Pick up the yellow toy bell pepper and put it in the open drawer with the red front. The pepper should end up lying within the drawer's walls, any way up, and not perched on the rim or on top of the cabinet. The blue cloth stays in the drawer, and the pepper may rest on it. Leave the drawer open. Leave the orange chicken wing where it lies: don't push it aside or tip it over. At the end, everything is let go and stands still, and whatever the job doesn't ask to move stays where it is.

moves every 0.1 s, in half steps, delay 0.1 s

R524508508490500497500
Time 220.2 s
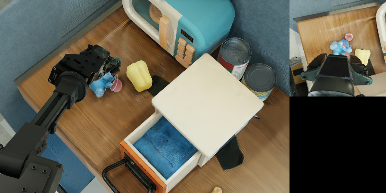C566 R477696349492596528414508449051

R548516517481498494500
R563520522475500494500
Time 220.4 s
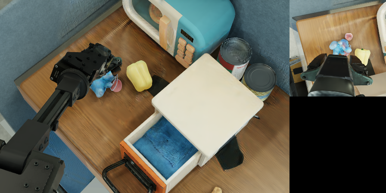C566 R480697350494597523415507448051

R562520520472500493500
R551518518476498494500
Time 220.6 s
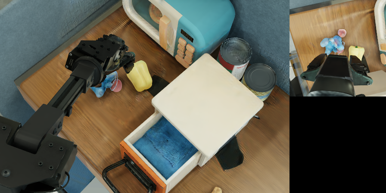C566 R486699352496599514415504448051

R540514516483498495500
R534510513488498496500
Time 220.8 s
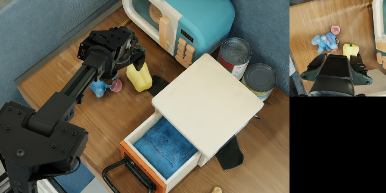C566 R491701354497600507415502447051

R527508510490498497500
R524506506490498497500
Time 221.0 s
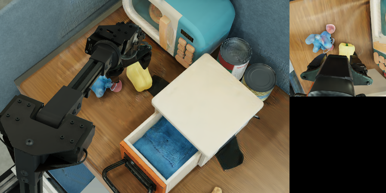C566 R493701355498600505415501447051

R519504506492498496500
R519504506495498498500
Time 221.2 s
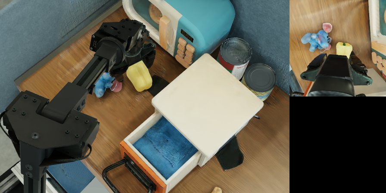C566 R495702356499600502416500446051

R517504505493498498500
R516504503493498498500
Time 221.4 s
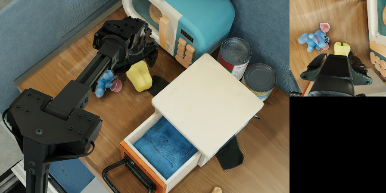C566 R496702356499600501416500446051

R517504505495496498500
R511502502
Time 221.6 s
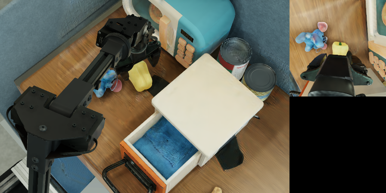C566 R497703357499600500416499446051

R506500500
R504498499
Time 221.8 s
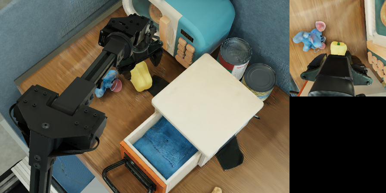C566 R497703357499600500416499446051

R504498499
R504500499
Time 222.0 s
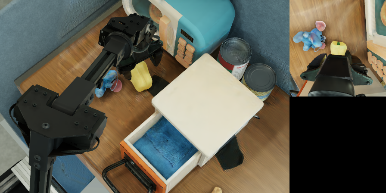C566 R498703357500600499416499446051

hold
hold
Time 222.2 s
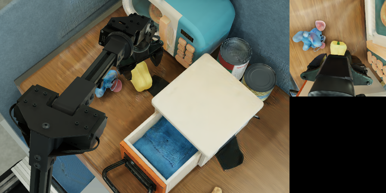C566 R498703357500600499416499445051

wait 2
R500516500
R500532500
R499528498
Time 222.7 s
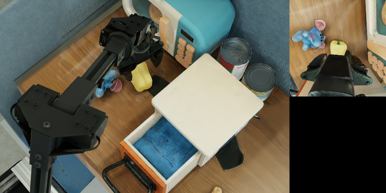C566 R498705357500600499416499445051

R500524500
R500524500
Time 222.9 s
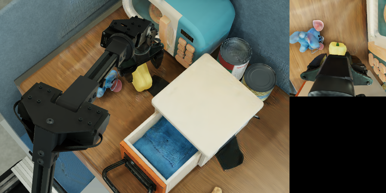C566 R498706358500600499416500445051

R499526498
R499522498
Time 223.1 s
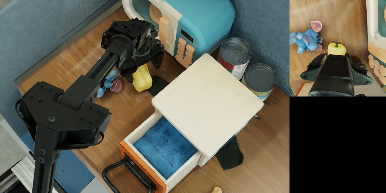C566 R498708358500600499416500445051

R499516498
R501516496
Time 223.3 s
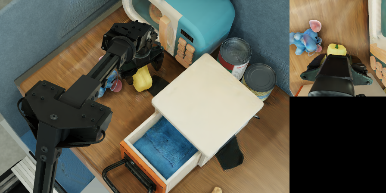C566 R498710358500600499416500445051

R501518496
R499520496
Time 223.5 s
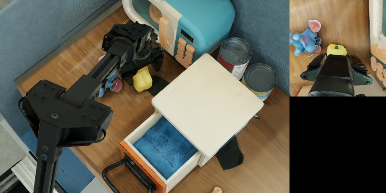C566 R498711358500600499416500445051

R499518498
R499512498502500499494
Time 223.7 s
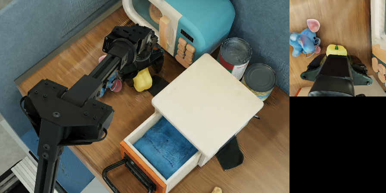C566 R498712358500600499416500445051

R499506498502500499494
R499504496500500500488
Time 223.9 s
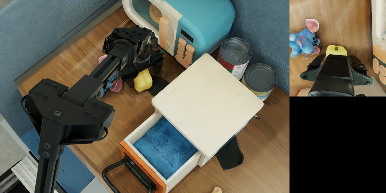C566 R498713358500600499416500445046

R499502498500500500488
R499502498500500500489
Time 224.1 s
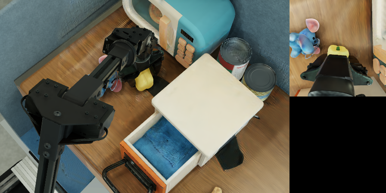C566 R498713358500600499416500445041

R499502498500500500490
R499502498500500500491
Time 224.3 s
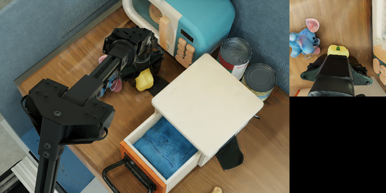C566 R498713358500600499416500445040

R499502498500500500494
R499502498500500500494
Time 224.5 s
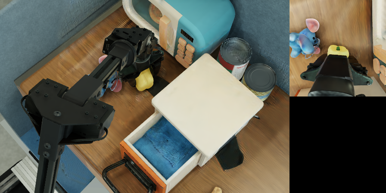C566 R498713358501600500416500445040

R499502498500500500504
hold
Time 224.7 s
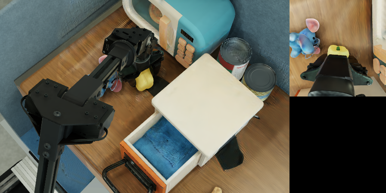C566 R498713358501600500416500445040

hold
hold
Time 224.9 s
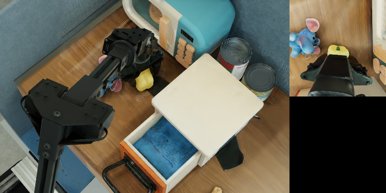C566 R498713357501600500416500445040

R498466507502504499500
R496434512504508499500
R497420510504522499500
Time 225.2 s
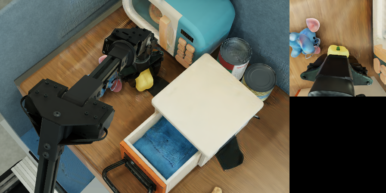C566 R498711356499600497415498447040

R499416509505532496500
R507420495503536497500
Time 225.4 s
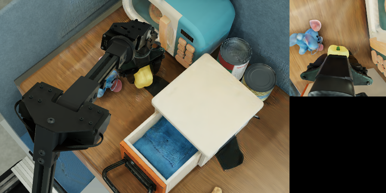C566 R498704356500600498409499459040

R510422486504538499500
R509430471502538499500
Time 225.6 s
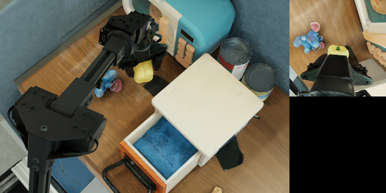C566 R498697354500600497404499470040

R507440461500536500500
R507462472500522500500
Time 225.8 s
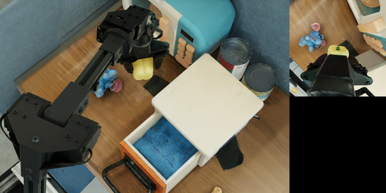C566 R499691352500600499401500483040

R503482490499506498500
R497494499
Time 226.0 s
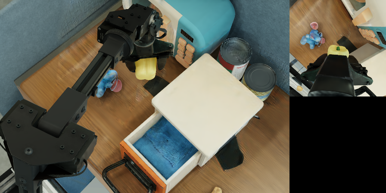C566 R500689351501600499401500485040

R497496499
R498496501
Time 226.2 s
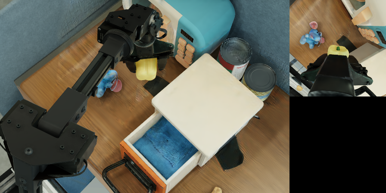C566 R500689351501600499401500486040

R498496501
R498496501
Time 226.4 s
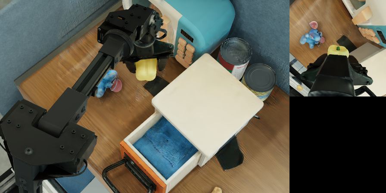C566 R500689350500600498401500486040

R498496501
hold
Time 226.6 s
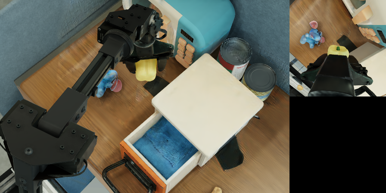C566 R500689350500600498401500486040

hold
R504484488500512500500
R508472474499524498500
